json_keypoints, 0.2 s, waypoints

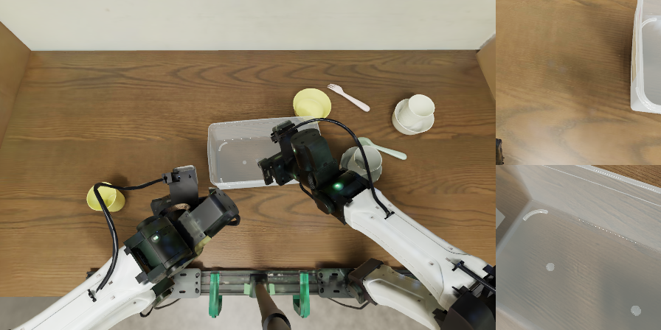R 314 -39 145, 57 43 -70, 52 -85 -10, 92. L 198 164 175, 62 17 -76, 20 -98 -5, 92. Camera 63 32 788, 32 0 -95, 0 -100 0
{"right": {"points": [245.8, -91.1, 229.3, 284.4, 7.9, 150.3, 342.9, -86.7, 139.4]}, "left": {"points": [123.1, 143.5, 266.4, 209.1, 109.2, 171.9, 186.8, 218.4, 177.9]}}

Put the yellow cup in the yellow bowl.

{"right": {"points": [239.1, -50.3, 239.2, 271.8, 55.6, 166.6, 339.4, -33.5, 154.3]}, "left": {"points": [116.5, 178.3, 277.4, 215.1, 157.0, 191.4, 174.5, 262.1, 192.7]}}
